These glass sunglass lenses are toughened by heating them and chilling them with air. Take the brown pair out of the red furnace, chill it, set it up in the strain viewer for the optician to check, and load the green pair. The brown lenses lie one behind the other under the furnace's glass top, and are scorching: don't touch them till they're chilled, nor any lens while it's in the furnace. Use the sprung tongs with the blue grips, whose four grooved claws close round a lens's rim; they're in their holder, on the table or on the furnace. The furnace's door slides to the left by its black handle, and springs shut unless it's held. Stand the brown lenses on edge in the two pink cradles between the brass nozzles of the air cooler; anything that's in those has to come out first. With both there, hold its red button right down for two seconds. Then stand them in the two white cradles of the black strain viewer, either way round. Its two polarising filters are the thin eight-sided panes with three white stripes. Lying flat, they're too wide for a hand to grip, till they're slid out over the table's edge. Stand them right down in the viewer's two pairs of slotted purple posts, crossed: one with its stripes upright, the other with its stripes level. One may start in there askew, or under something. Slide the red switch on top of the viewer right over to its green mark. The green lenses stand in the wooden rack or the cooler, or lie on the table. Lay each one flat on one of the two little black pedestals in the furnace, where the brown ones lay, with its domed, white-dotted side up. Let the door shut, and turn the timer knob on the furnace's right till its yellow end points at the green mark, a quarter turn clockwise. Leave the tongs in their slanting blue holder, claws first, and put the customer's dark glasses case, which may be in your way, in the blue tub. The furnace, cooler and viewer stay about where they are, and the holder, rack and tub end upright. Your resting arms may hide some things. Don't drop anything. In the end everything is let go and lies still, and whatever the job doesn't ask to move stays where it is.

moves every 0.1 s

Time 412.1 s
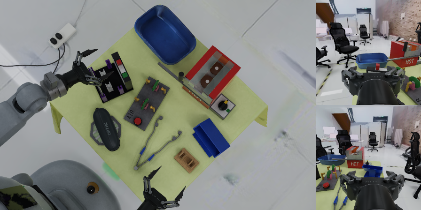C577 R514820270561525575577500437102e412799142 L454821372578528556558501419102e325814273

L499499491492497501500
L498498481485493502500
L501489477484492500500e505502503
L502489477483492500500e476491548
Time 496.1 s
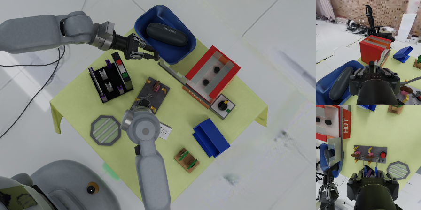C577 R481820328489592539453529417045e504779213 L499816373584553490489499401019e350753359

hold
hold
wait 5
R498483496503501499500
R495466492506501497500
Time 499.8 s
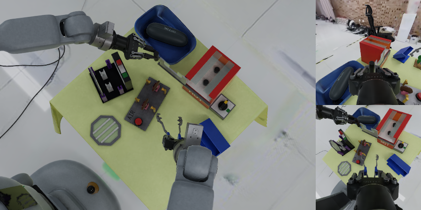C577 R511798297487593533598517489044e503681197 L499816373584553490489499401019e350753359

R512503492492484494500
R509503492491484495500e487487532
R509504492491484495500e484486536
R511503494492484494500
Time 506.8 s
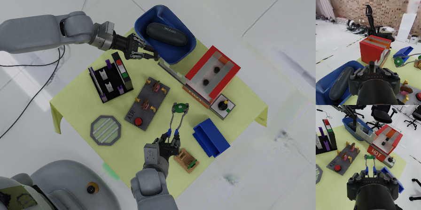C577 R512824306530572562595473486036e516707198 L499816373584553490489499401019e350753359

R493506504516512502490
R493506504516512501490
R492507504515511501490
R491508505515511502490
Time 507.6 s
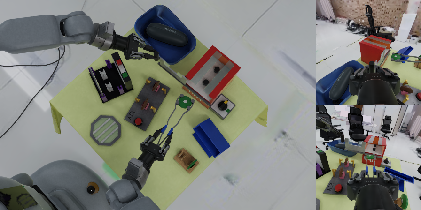C577 R508827309551545574585487449035e519734205 L499816373584553490489499401019e350753359

R498501506513509500490
R494507503509507501490
R495506504509507501490e495540499
R498502506513509500490e492550495
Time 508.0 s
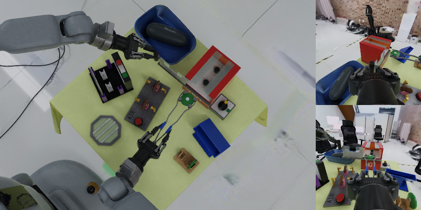C577 R507827312559532574579496439035e518746208 L499816373584553490489499401019e350753359

R499507501510509502490
R498505501504504502490
R499499503e499507496
Re500505494
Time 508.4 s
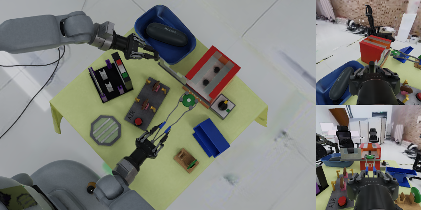C577 R507829312563529572575501434035e516755208 L499816373584553490489499401019e350753359

hold
hold
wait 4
R510500511
R519500522
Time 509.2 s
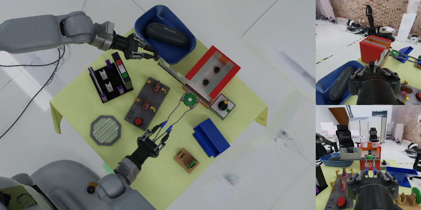C577 R509830314562530572576501434035e516756207 L499816373584553490489499401019e350753359

R526497529e498510493
R525497530e497514492
R520501515
R519500517
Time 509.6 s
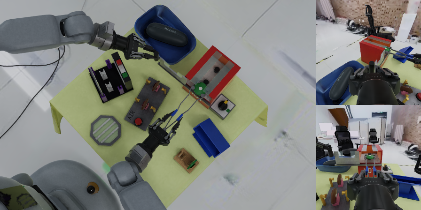C577 R518829324563529572575501434035e515759206 L499816373584553490489499401019e350753359

R520501524
R517497520e498506503
R518497521e497508502
R518502521
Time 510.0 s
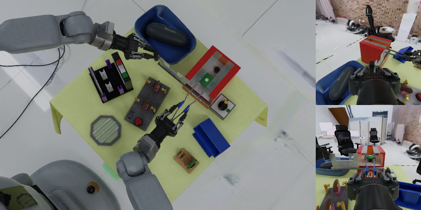C577 R525829332562529573576501435035e514760208 L499816373584553490489499401019e350753359

R518499518
R513499516
R511499515
R510499514
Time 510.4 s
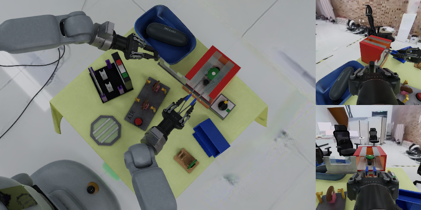C577 R530830338563529572575501434035e513761211 L499816373584553490489499401019e350753359

R509499511
R506499509
R504499507
R503500507e498505501
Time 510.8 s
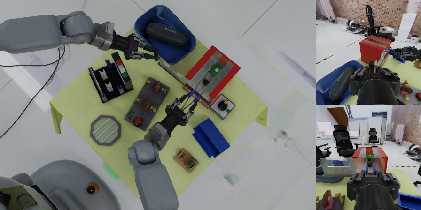C577 R533830341563529572575501434035e513761213 L499816373584553490489499401019e350753359

R503501507e498506501
R503503506
R503503506
R501502504
